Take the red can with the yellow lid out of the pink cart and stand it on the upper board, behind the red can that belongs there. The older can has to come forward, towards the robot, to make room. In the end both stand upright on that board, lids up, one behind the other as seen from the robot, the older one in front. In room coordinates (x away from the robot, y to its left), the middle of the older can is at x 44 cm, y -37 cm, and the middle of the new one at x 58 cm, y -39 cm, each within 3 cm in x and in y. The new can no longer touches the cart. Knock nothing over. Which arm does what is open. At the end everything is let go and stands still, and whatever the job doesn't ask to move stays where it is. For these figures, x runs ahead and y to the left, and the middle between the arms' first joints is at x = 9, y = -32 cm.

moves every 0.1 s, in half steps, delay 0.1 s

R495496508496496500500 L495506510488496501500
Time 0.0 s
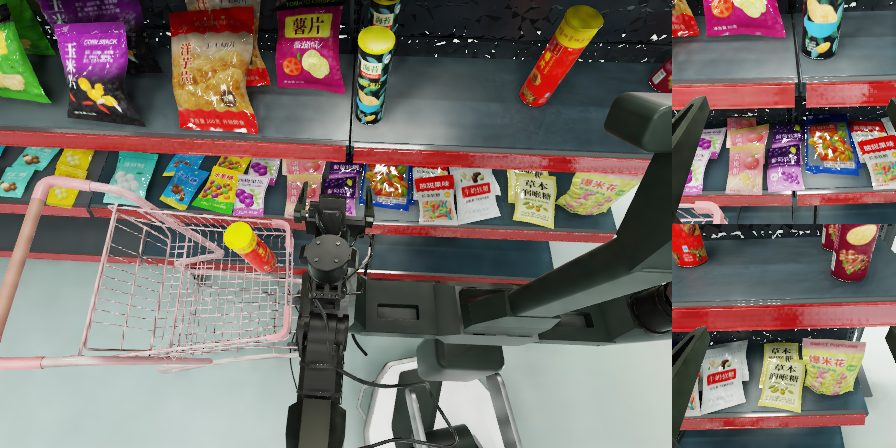C566 R666646323506509599600503493106 L497644334506509599600503494106

R489492517492492499500 L487514521476490502500
R484486531486488499500 L482522529464486503500
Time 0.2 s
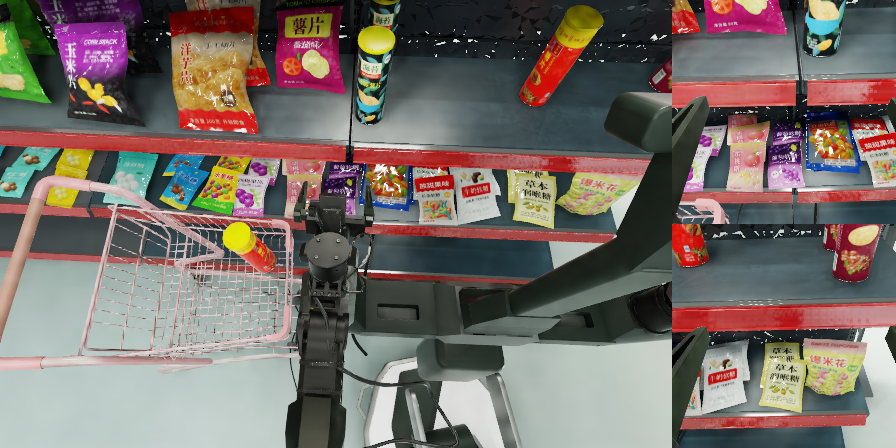C566 R665646324505510599600503495106 L497645335505513599600503495106

R483480539484486499500 L478524534460484505500
R479478548484484499500 L478528536460484505500
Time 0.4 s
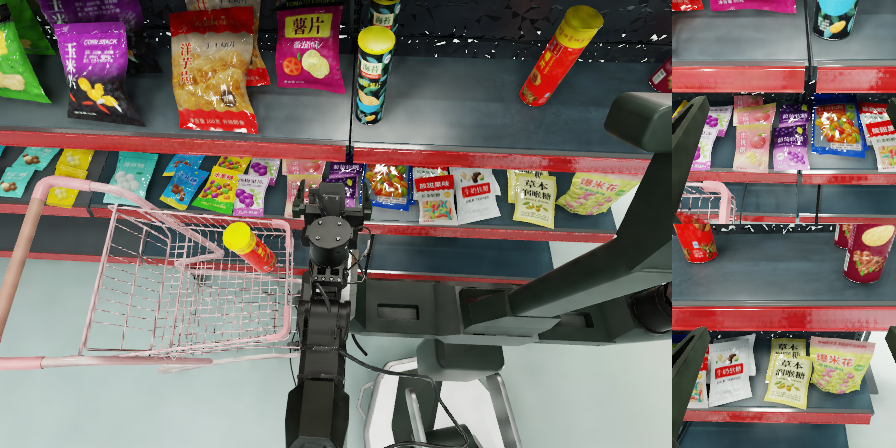C566 R664644327501515599600503499106 L495647338500524597600504499106

R476478550486482501500 L477532538458484505500
R478482554486482501500 L470538534460480507500
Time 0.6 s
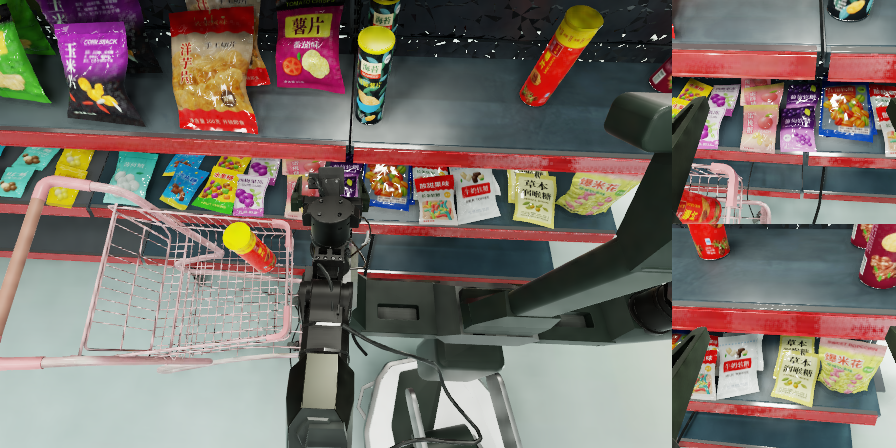C566 R661642331495519598600503505106 L493649341495535593600506503106

R478482554488482499500 L466540531460478507500
R476482554490482499500 L459544517464480503500
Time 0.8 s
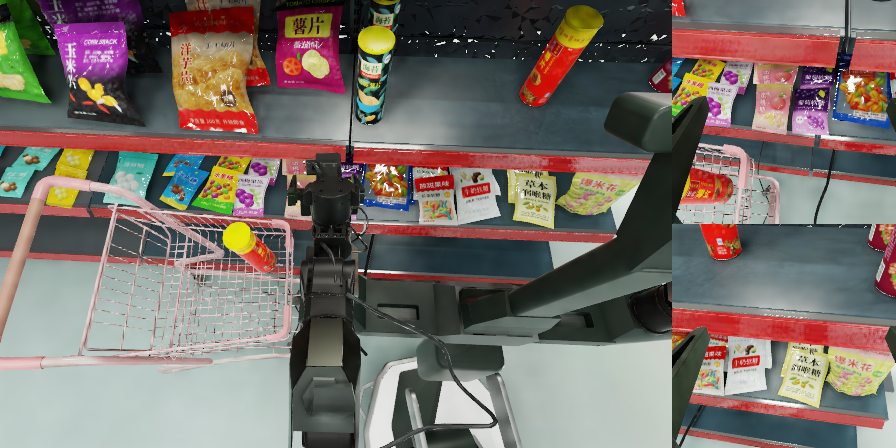C566 R659640337489523597599504510106 L490653344488546588599509509106

R474482552492482501500 L450542506468478500500
R470482552494482500500 L433538493476470498500
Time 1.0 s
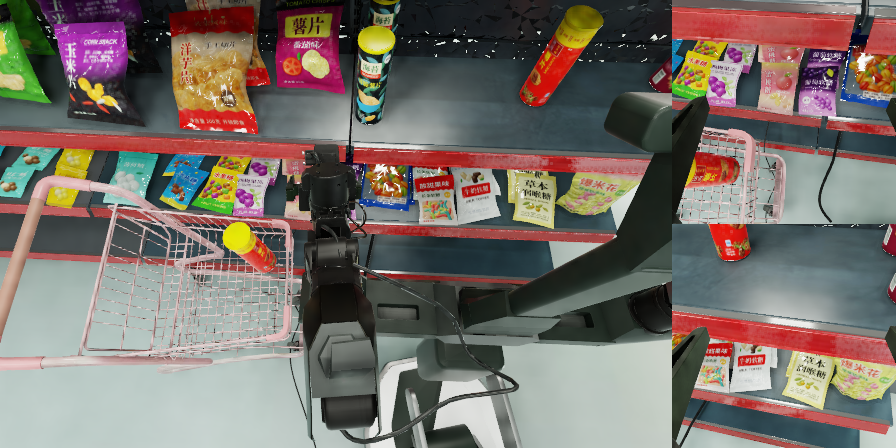C566 R657638342484526595599504516106 L487657346484556581599511512106

R470482552494484498500 L441536490480476495500
R466484551496486496500 L437534484483476493500
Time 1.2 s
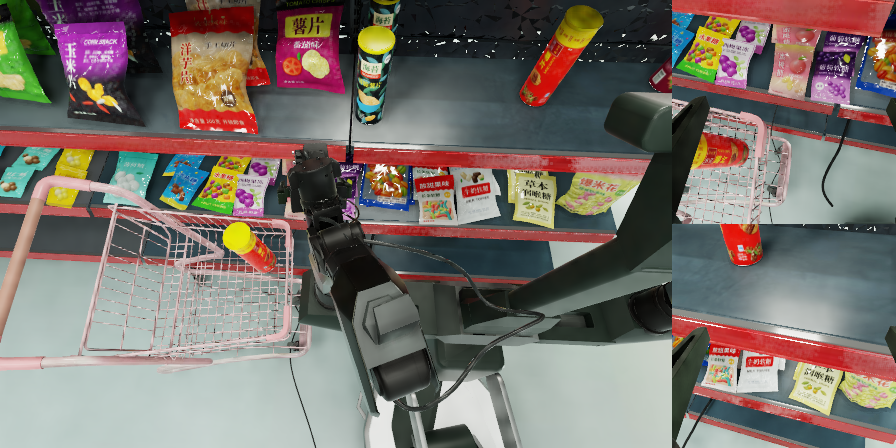C566 R655637347479528594598505521106 L482660345479561576598512518106

R464484551496488498500 L441534482485482489500
R459484549498488498500 L436536475489480487500
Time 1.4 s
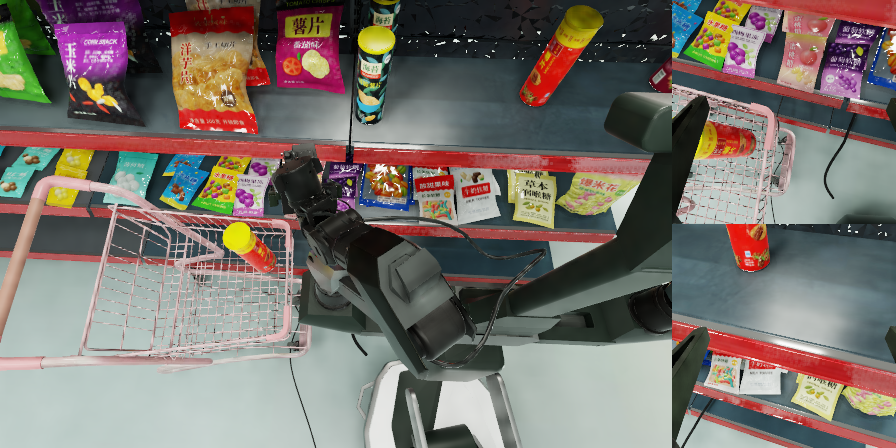C566 R652635351476530592597504524106 L477662345477565573597512521106

R461484549498490498500 L434536473493480484500
R461484549498490498500 L433538467497482482500
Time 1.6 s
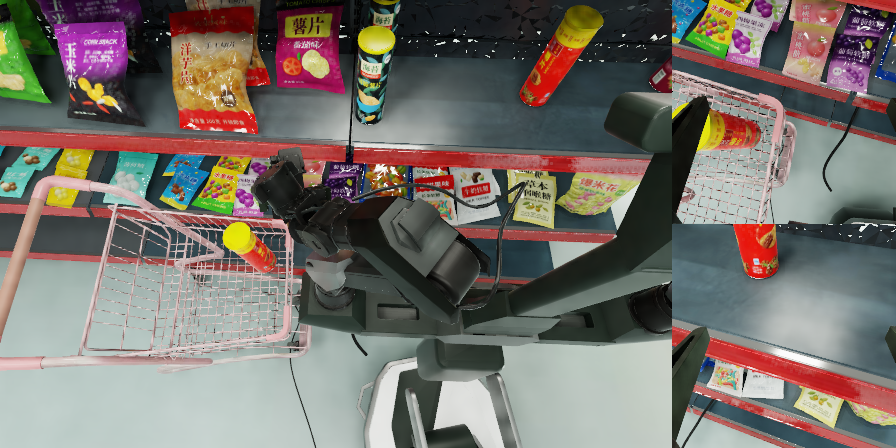C566 R648634356473531591596504527106 L472665343476567570597509524106

R461484549500492498500 L435542463501484480500
R462484551500494498500 L435542459507484481500
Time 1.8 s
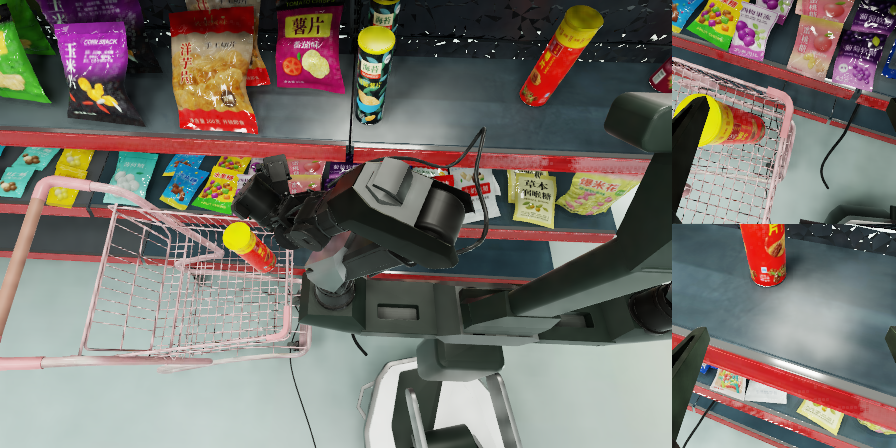C566 R645632361471531590595503529106 L466668340477568569596506526106

R459486549500494498500 L437544458511486483500
R459486549500494500500 L441544456515486485500
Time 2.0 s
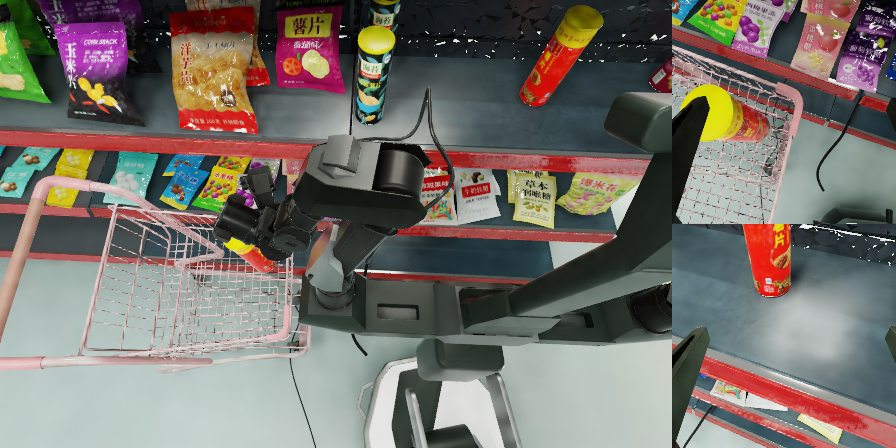C566 R642631366470532590595503531106 L460671337478567571596501529106

R459486547502494500500 L445546454519486485500
R461486547 L447544454521484488500
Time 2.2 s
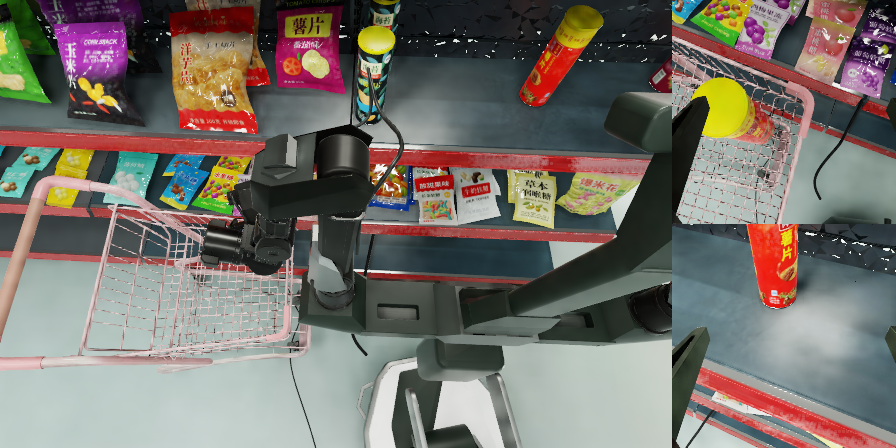C566 R638629370469531590595503532106 L455674333478563574595497531106

R463486543502496498500 L453542457521486490500
R472490530 L470532470516490493500
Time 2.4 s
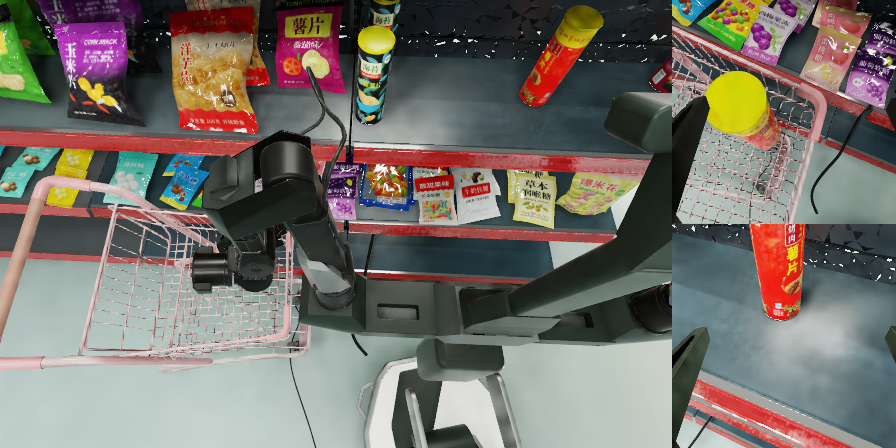C566 R635628375468531590594502533106 L450678330476558578594494534106

R478492524 L474528476514490493500
R479494522 L474522478514492499500
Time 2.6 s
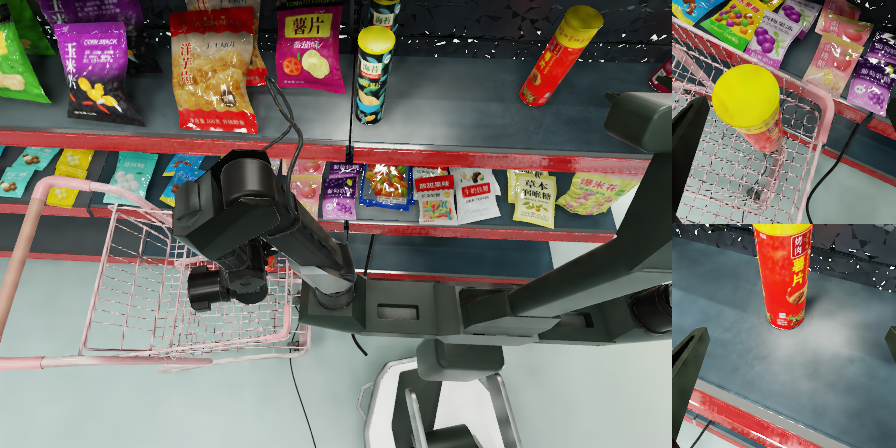C566 R633627377468531589594502534106 L447680327475554580593490536106

R479494520502498500500 L476522478512492499500
R483496515 L481520481510494497500
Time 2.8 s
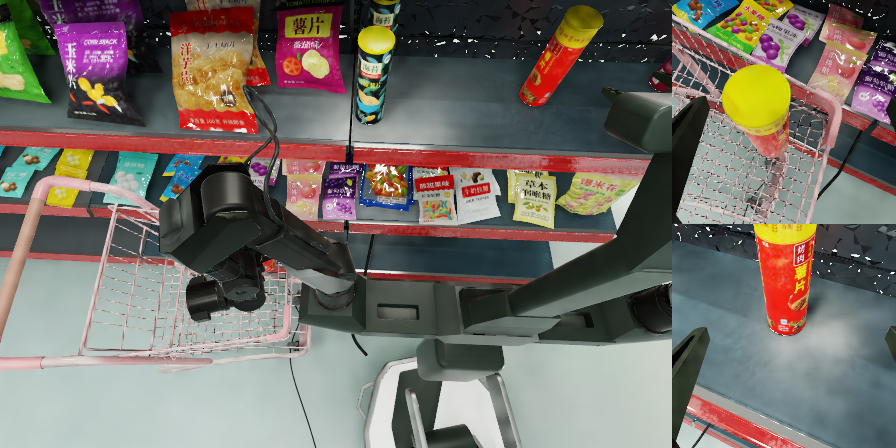C566 R631627379468531589594501534106 L445682325473551582592489537106

R487496511 L485516487508496497500
R489496511502498498500 L487512489508496499500
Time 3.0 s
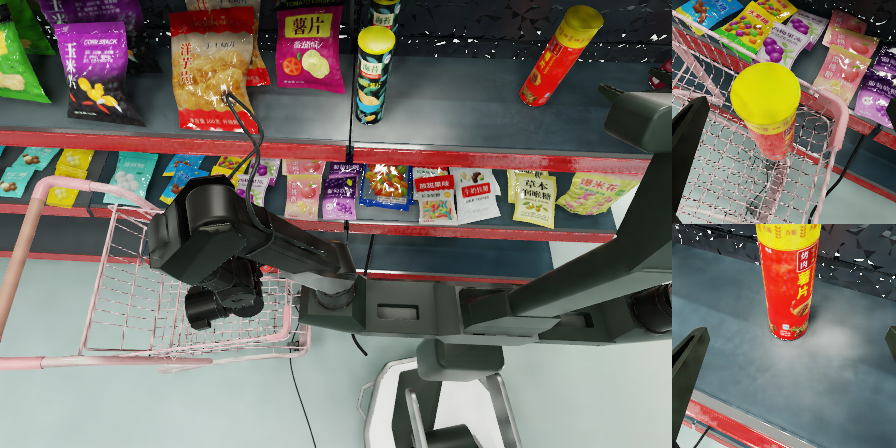C566 R630626381467530590594501534106 L443683324472548583592488538106

R489496511 L489510489508496499500
R489496509 L489512487506496500500
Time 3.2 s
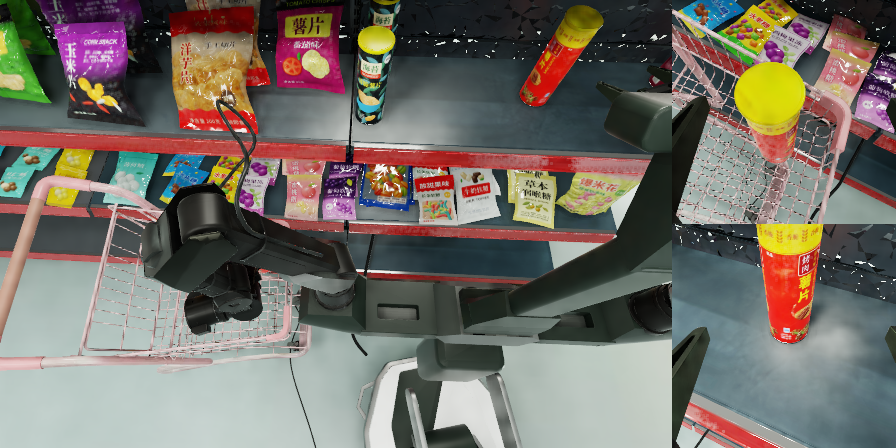C566 R630626382467530590594501534106 L442684323471546584592487538106

R489496509 L489512489506496500500
R490496507 L491510491506496500500
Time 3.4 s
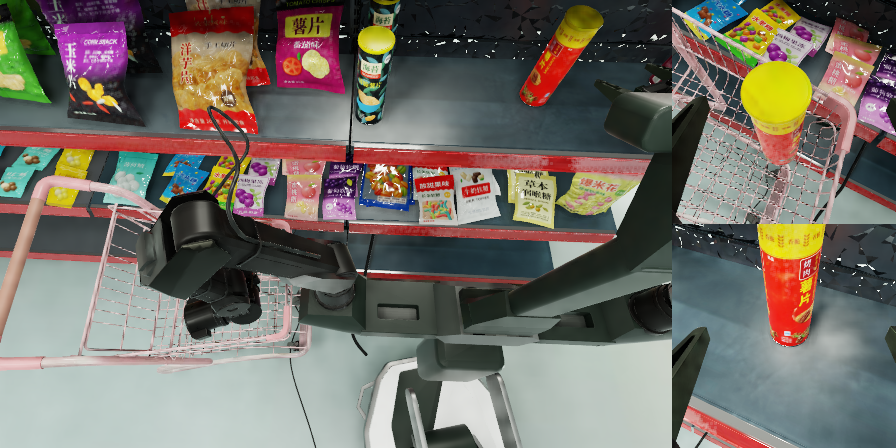C566 R629626383467530590594501534106 L441685322470544585591487539106

R492498505 L495506492
R496500500 L496504494
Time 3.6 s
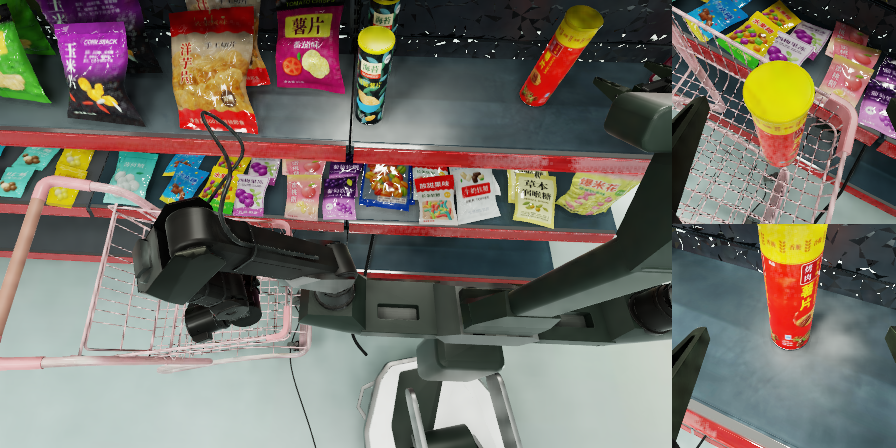C566 R628625384467529590594501534106 L441686322470543585591486539106

R496502500 L498502496
R496502498
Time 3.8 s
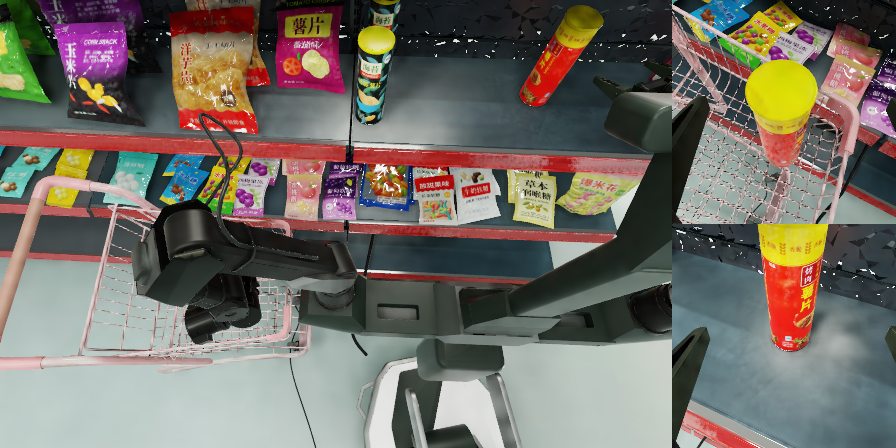C566 R628625384467529590594501534106 L441686322470543585591487539106

R496502498
hold
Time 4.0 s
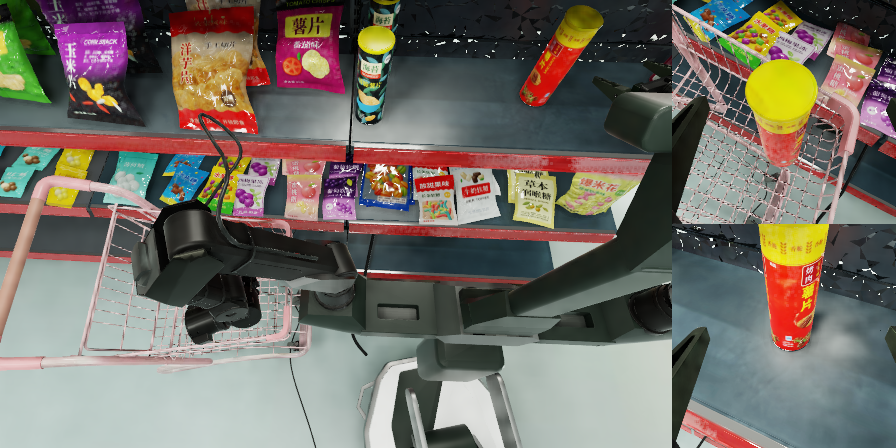C566 R628625384467529590594501534106 L441686322470543585591487539106

hold
hold
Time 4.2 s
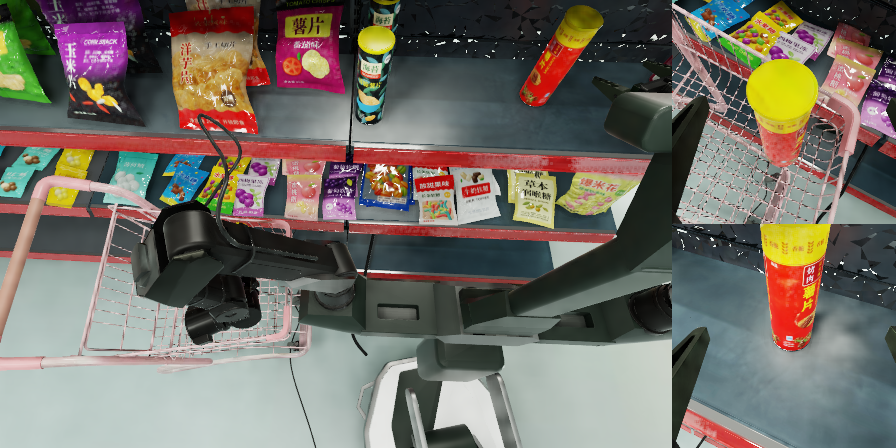C566 R628625384467529590594501535106 L441686321469543585591486540106

hold
R495504512 L496510504502502500500
R492508525 L493520509502504502500
R485516543 L489538517504508502500
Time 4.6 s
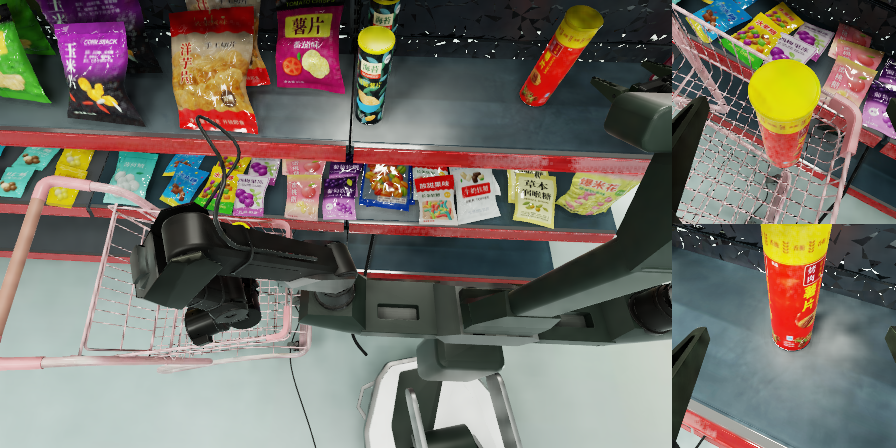C566 R627626385467530589594500535106 L440687321469542585591487539106

R480518556 L490548525506512500500
R479520564 L494556530506514498500
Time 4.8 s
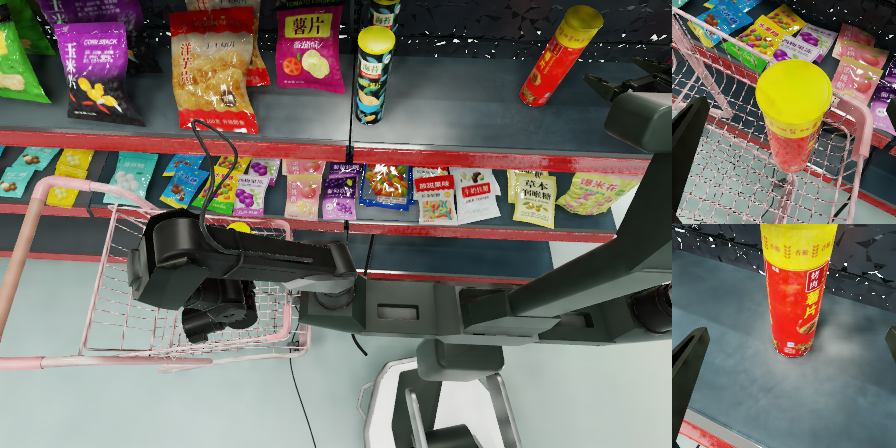C566 R625627389467530589594500535106 L438690323470540587592488537106

R479522566 L496558532506516498500
R479520568 L498558534504518498500
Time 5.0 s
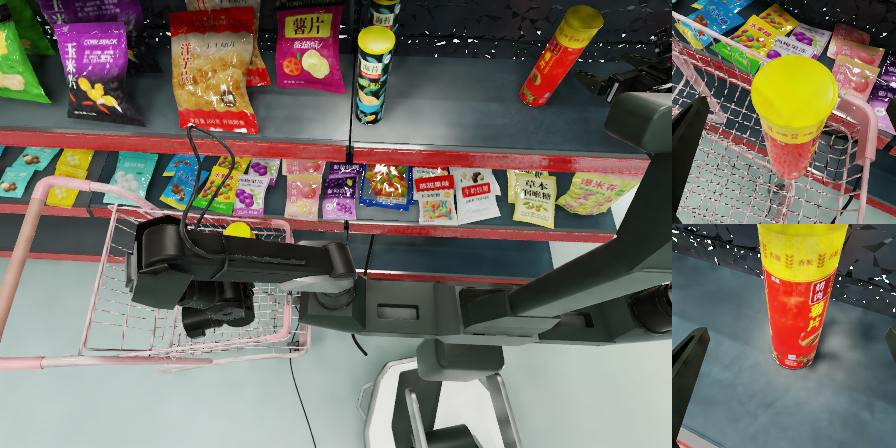C566 R623630395467530589594500535106 L437695325474538589594488532106

R479520568 L499560536502518498500
R481518566 L501552536502518498500
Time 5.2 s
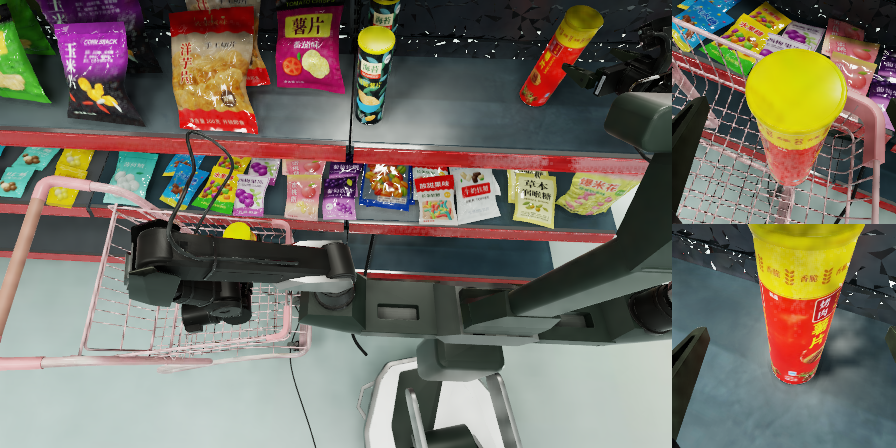C566 R621632401467530589594500535106 L436700328479537590595487527106

R482514563 L502546534502516498500
R486510551 L504536526502514498500
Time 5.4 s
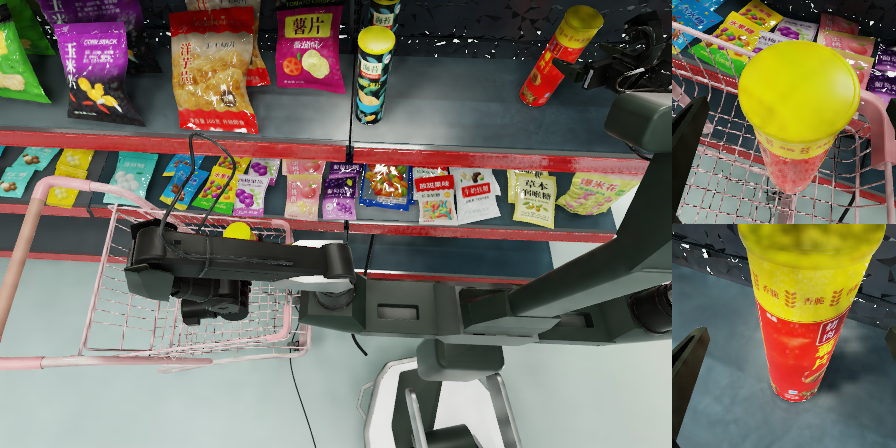C566 R619634407467530589594500535106 L436705332484537592597487522106

R489506541 L503530520502512500500
R492504531 L503522516502508500500
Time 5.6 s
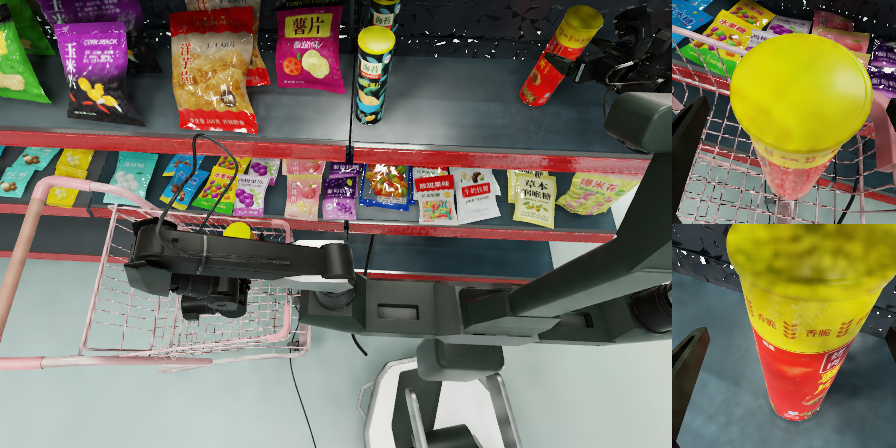C566 R617635411467530589594500535106 L436708334488536592597486518106

R496502524 L503520514500508500500
R499502514502500500460 L503512510500506500460
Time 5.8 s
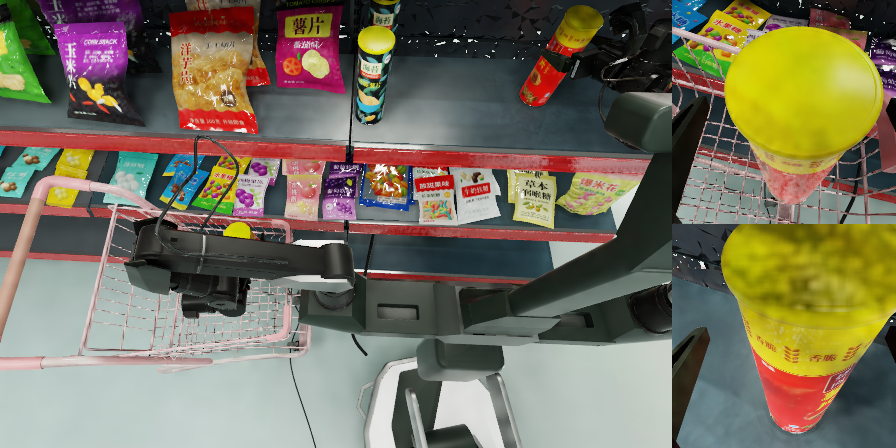C566 R616635414467530590594500535106 L436710335490536593598487515106

R503500508502500500460 L500504506500502500460
R504498504500500502460 L500500502500500500460
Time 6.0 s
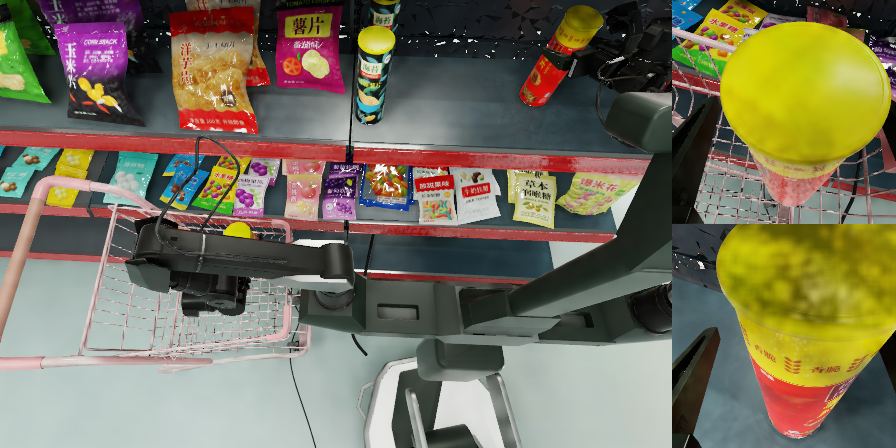C566 R616636415467530589594500535083 L436711335491536593598487514083

R504498504500500502460 L502500502500502500460
R502498502500500500460 L504500502500502498460
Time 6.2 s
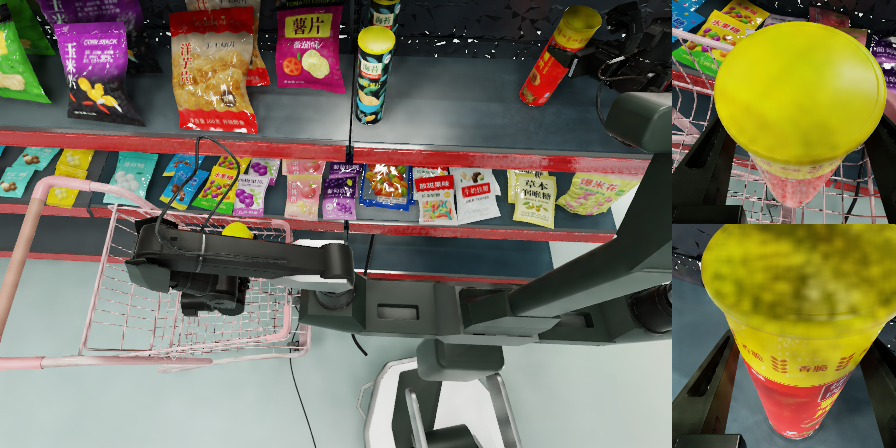C566 R616636415467530589594500535066 L436711335491536593598488514067

R502496502502500500460 L504500502500500496460
R502496502502500502460 L502500502500500498460
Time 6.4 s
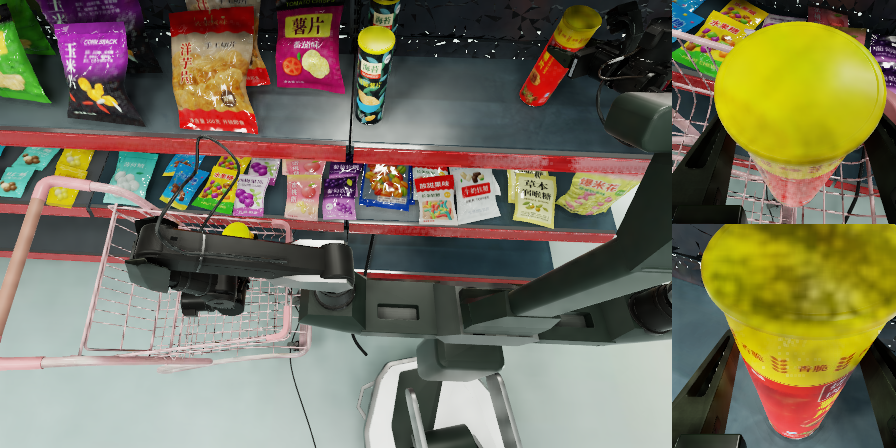C566 R616636415466530589594500535066 L436711336492536593598487514067

R502490502 L502488502
R502482502 L500474502
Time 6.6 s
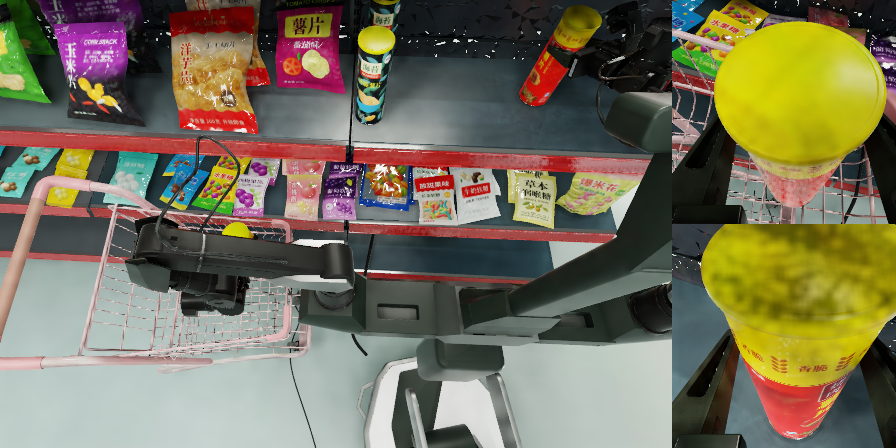C566 R616636415466530589594500535066 L436711336492536593598487514067

R502478500 L498452500
R502474500 L492434501
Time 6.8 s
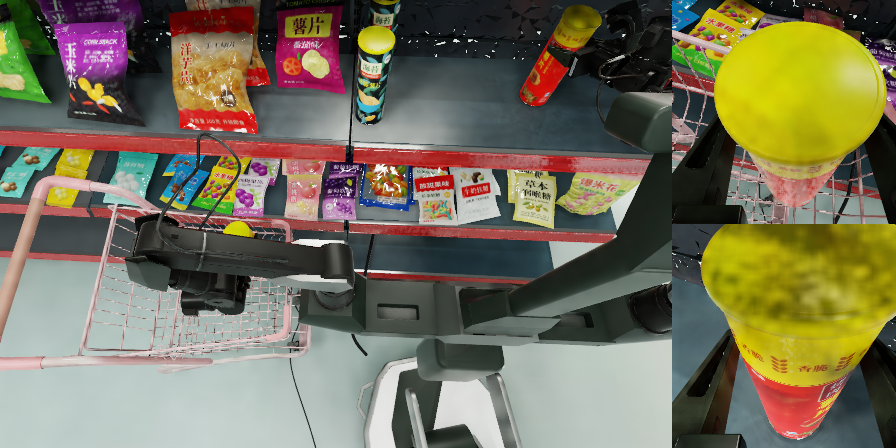C566 R616636415466531589594500535066 L437709336493536593598484514067

R500468500 L490420499500500506490
R500466500 L488414499501498508490
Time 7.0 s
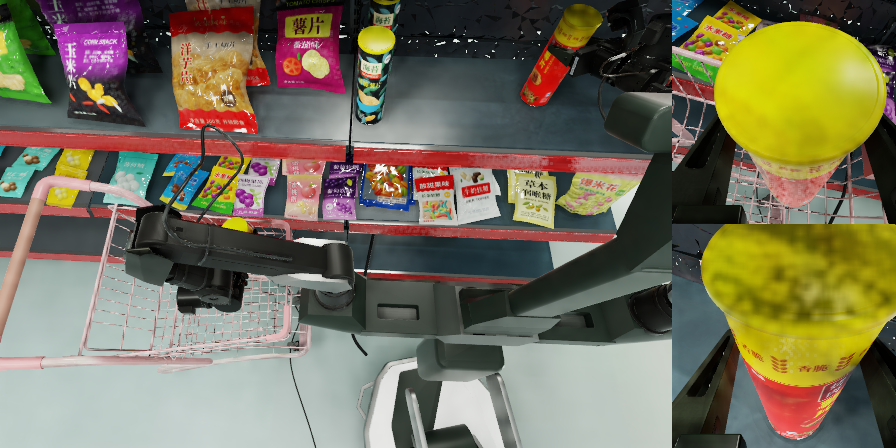C566 R616635415466532589593500536066 L437703336494536593598484513067

R500470500 L488422497501498508490
R500476500 L492422499499500510490
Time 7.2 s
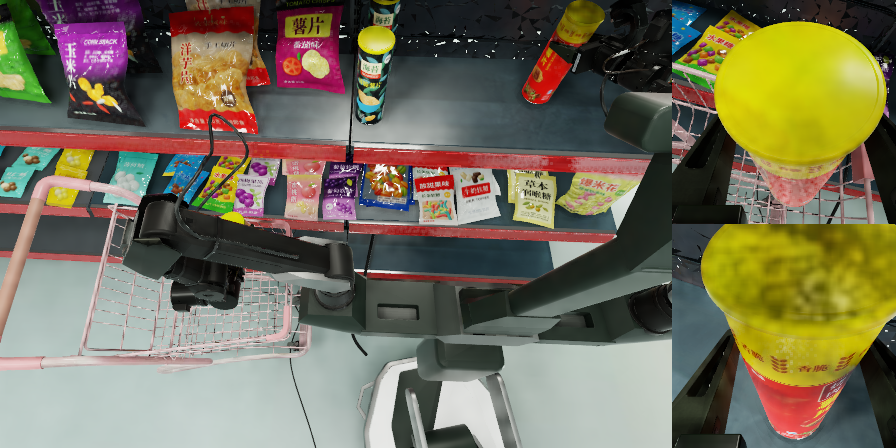C566 R616633415466531589593500536066 L437696336493536593598484513067

R500482500 L496418500499498508490
R500484500 L494414500499498510490
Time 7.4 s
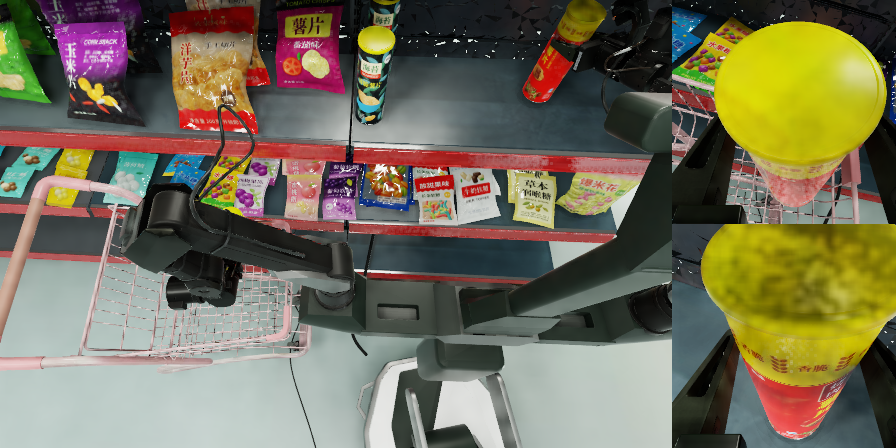C566 R616632415466531589593500535066 L437689336493536593598484514067

R500486500 L500414502499498512490
R500486500 L504416504499498514490
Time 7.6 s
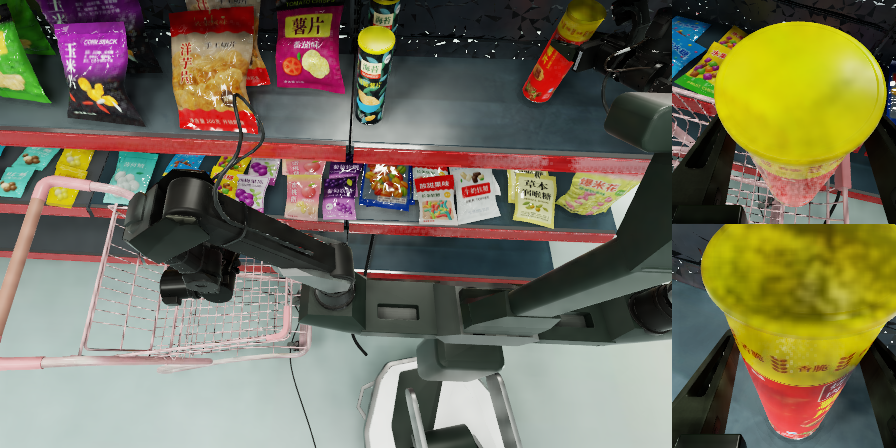C566 R616632415466531589593500535066 L438682337492537593598486514067

R500486500 L508416505499498514490
R500486500 L517418509499498514490
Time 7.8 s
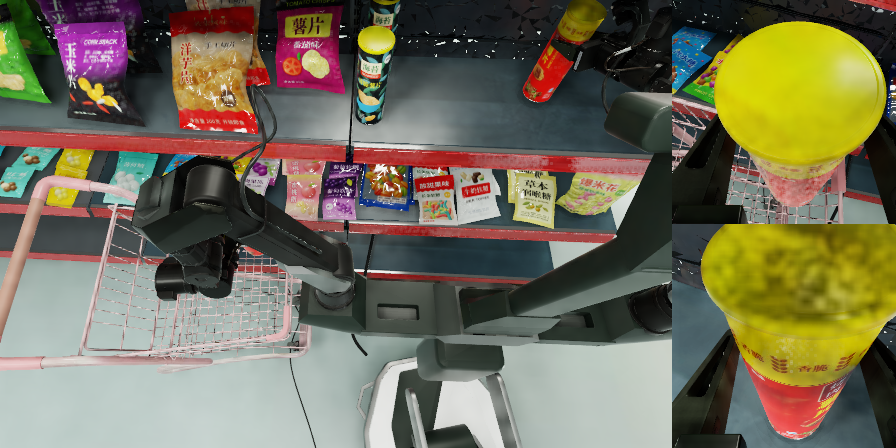C566 R616632415466531589593500535066 L439675337490537593598489515067

R500490500 L521420511497498514490
R498496500 L525422512497498516490
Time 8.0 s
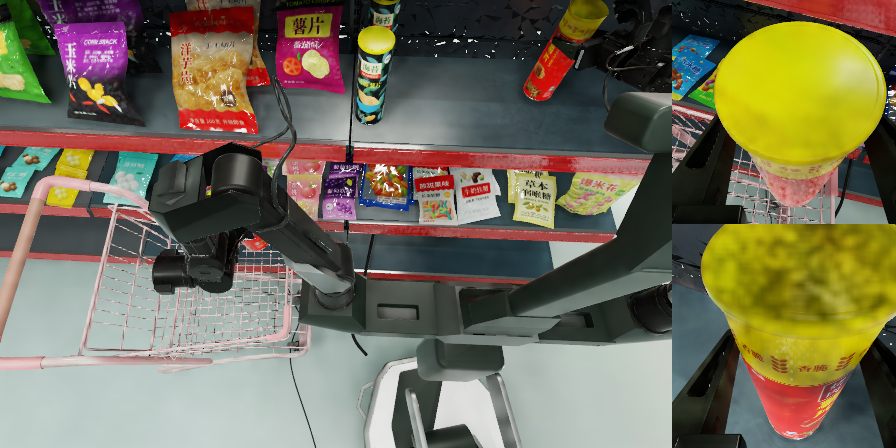C566 R616631415466530589594500535066 L440668338488537592598491516067

L527422514499500514490
L529420516499500514490
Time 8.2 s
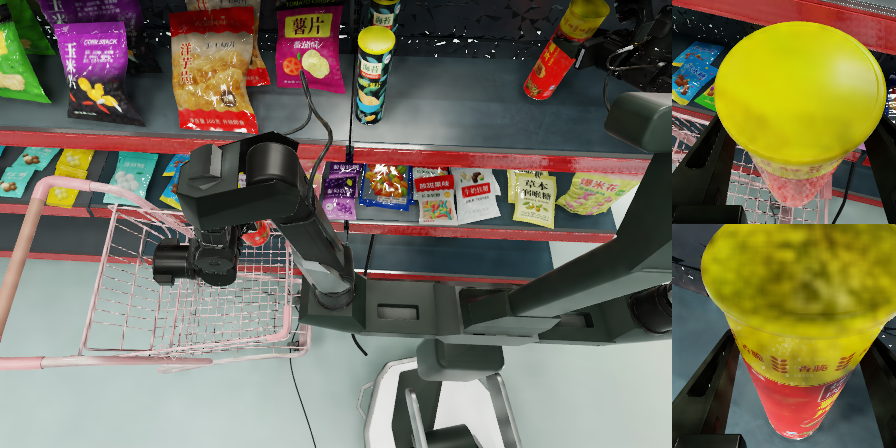C566 R616630415466530589594500535066 L443661339486537592598494517067

L525422514499500512490
L521424513499500514490
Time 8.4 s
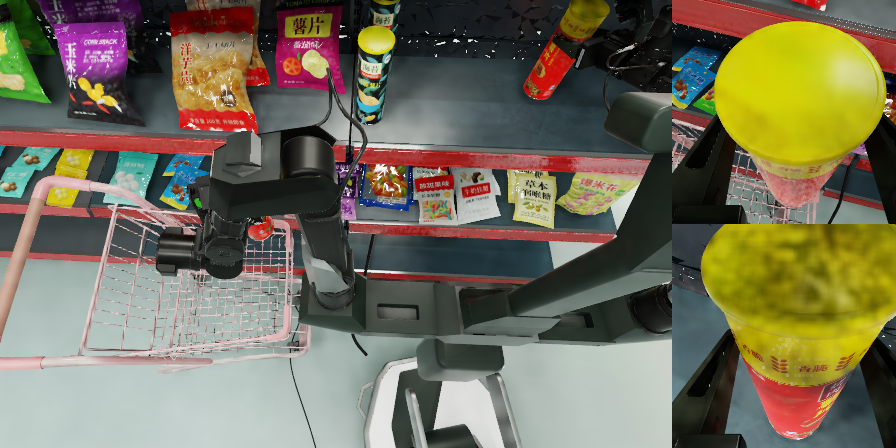C566 R616630415466530589594500535066 L446655340486538592598494518067

L519432511499500510490
L515442509499500508490
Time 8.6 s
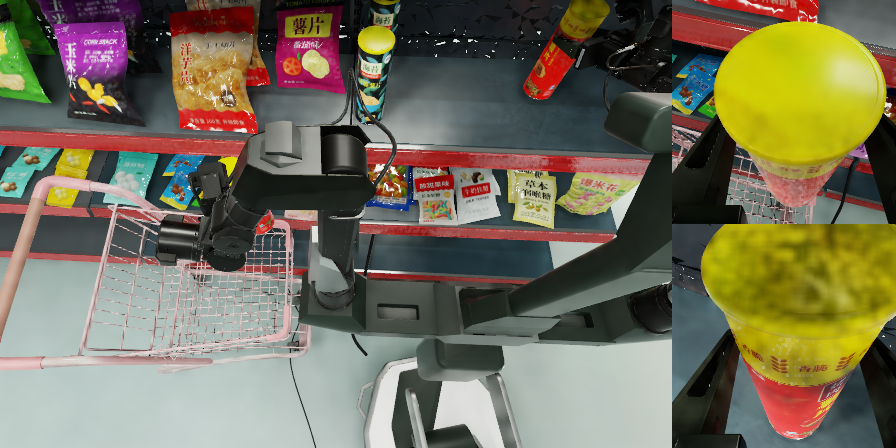C566 R616630415466529589594500535066 L448649341485538591598496518067

L511452507499500508490
L506468506501500508490
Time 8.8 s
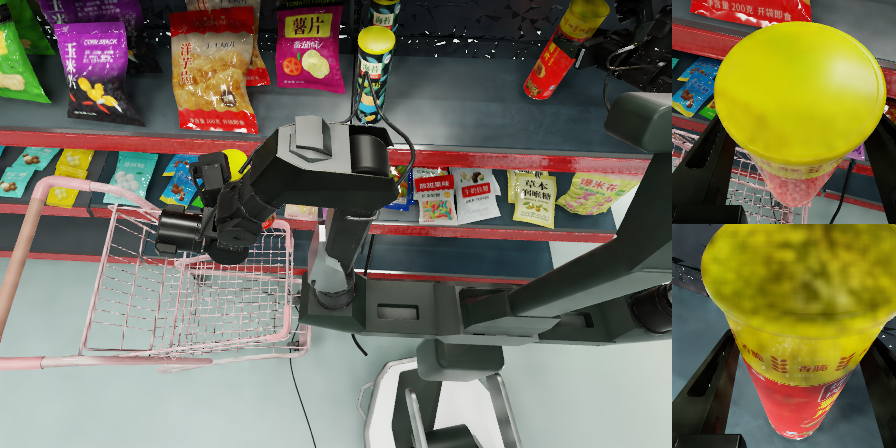C566 R616630415466530589594500535066 L449644342484538591598497519067

L506472506500502506490
L506474506
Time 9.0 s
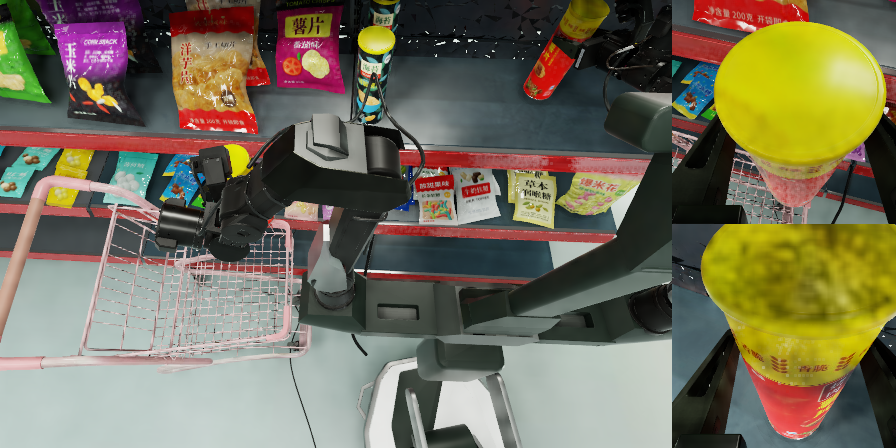C566 R616631415466530589594500535066 L450642342483538591598498519067

L504474504
L504476504
